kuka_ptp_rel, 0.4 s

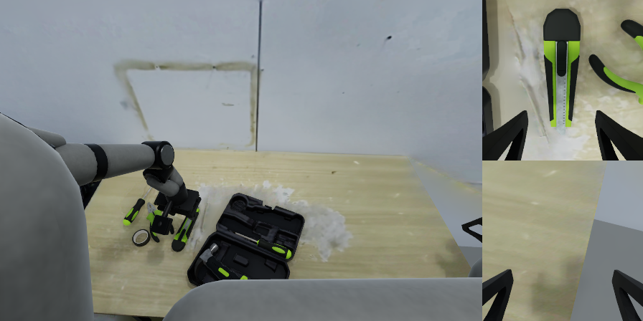R joints 39 50 53 -113 19 45 -53, 360 -536 147, 57 9 -82, 17 -99 1, 89. L joints -51 38 -75 -68 -93 -52 -13, 444 243 76, 0 1 -100, 27 96 1, 60. Torso joints 720. Base. Camera 65 59 699, 69 1 -72, 0 -100 -2

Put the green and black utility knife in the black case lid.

L: PTP_REL {A1 3.18, A2 -4.10, A3 1.57, A4 6.33, A5 -5.70, A6 1.49, A7 3.37}
L: GRIP(60.8)
